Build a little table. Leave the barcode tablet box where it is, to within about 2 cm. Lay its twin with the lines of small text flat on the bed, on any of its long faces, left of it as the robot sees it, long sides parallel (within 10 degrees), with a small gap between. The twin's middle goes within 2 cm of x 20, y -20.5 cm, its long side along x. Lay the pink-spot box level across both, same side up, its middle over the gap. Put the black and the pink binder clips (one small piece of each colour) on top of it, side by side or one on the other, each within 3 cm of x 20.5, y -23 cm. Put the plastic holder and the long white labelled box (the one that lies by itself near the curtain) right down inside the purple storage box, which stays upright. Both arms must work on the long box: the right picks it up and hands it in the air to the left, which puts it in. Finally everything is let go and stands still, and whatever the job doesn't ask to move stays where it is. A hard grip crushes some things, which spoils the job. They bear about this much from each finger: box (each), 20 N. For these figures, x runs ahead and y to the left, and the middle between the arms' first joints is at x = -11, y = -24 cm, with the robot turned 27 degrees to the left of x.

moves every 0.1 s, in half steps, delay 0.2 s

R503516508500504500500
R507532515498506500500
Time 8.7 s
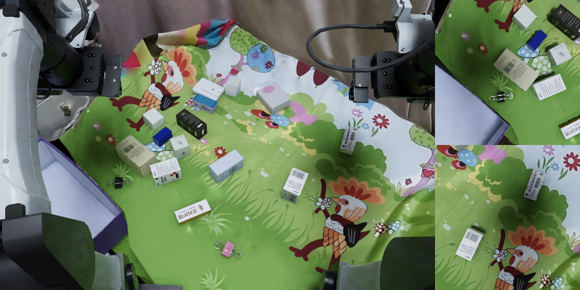C554 R570595347502589546600500497098 L447598349499590544600502499098

R512552525498510498490
R515564531498514498490
R517566529498518496495
R517568529496520496491
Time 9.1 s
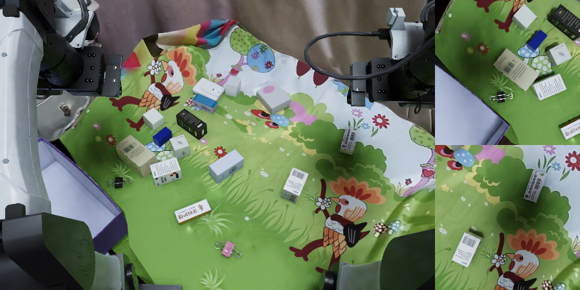C554 R571601350502589545600500496091 L447598349499590544600502499098

R519570530496522496491
R521576534494522497500
R516554523496518496500
R516554523496520496489
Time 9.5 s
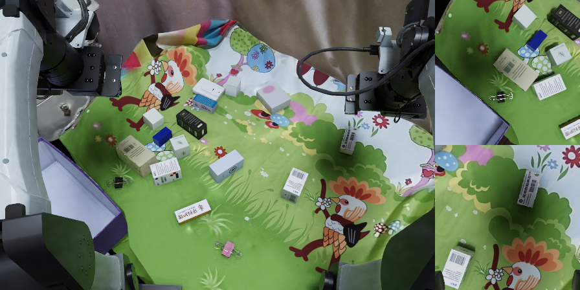C554 R574613356507590544599498488081 L447598349499590544600502499098

R517556529498522496489
R519572532496526496495
R516558521494520497500
R516556521496522496490
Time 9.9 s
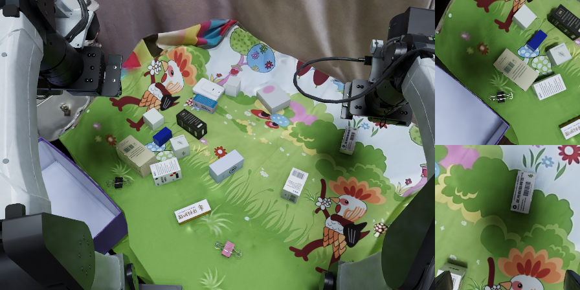C554 R576625362512591541598497479070 L447598349499590544600502499098

R519556528497522494490
R519570532495524494500
R516556521494520497500
R513548515498516496495
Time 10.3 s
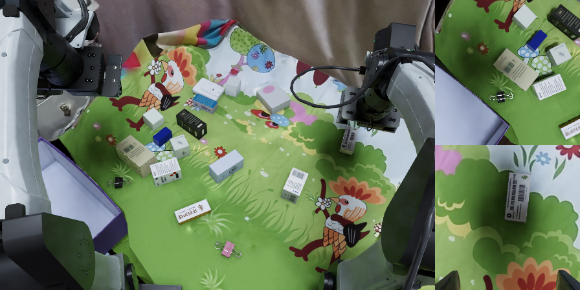C554 R579636366516591537595495470061 L447598349499590544600502499098

R514540517502514496495
R511542515500512496500
R511540511496512496500
R509532511498510496500
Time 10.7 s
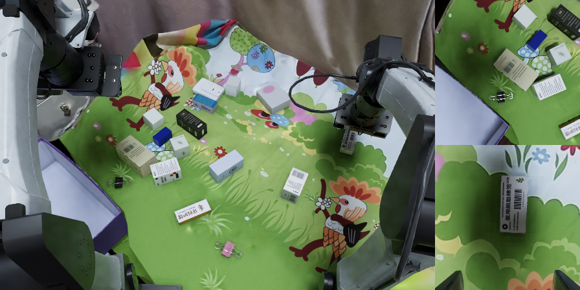C554 R581643369519592535593494465057 L447598349499590544600502499098

R509524511500508496500
R507516507500506496500
R505514506500506496500
R507516505502506496500
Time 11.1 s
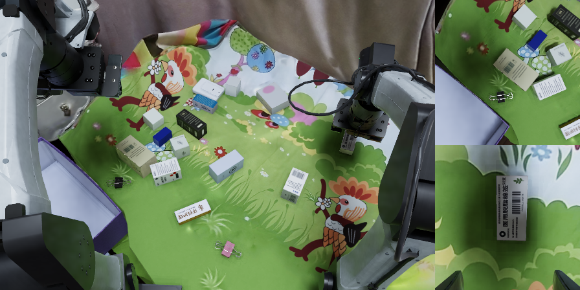C554 R581647370520592533593493463056 L447598349499590544600502499098

R507518505502504496500
R507520505
R507518505
R506512503
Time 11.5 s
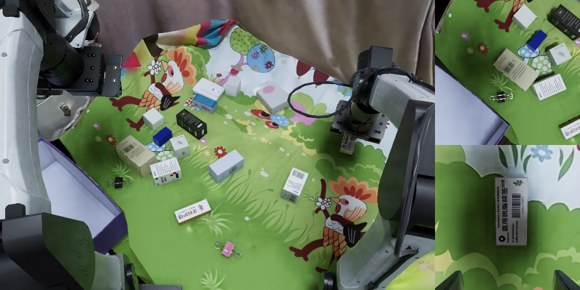C554 R582650371521592534592493462056 L447598349499590544600502499098

R504508502
R504504502
R506504501
R506504501
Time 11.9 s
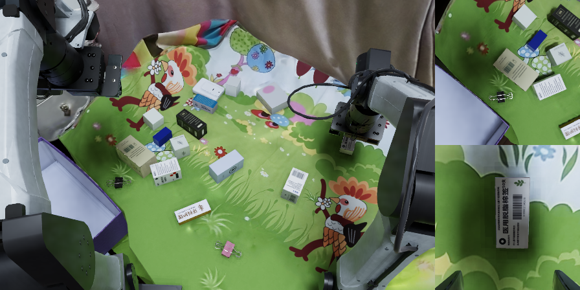C554 R582651371520592534592493462056 L447598349499590544600502499098

R504504502
R504504502
hold
hold
hold
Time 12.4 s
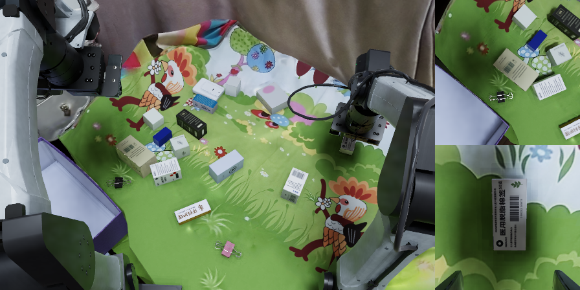C554 R583652371522592533592492461056 L447598349499590544600502499098

hold
hold
R500512504
R505524506504500498500
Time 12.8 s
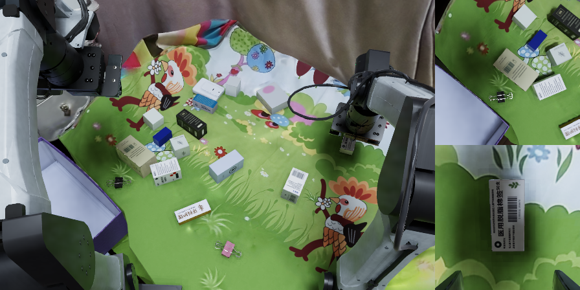C554 R583652371523592533592492461056 L447598349499590544600502499098

R507548505
R510558503
R510556501
R510534497
